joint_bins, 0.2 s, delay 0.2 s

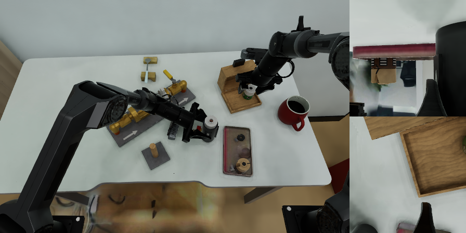R joints 3 126 -79 10 41 -5, 422 -247 113, 10 15 -98, 0 -99 -15, 57. L joints -29 157 -95 -86 58 -34, 305 -100 51, -26 -84 -47, 95 -30 0, 50. Camera -10 0 728, 48 2 -87, -3 -100 -3

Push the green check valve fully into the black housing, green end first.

126 130 128 131 123 111 147 128 128 128 128 128 128 23
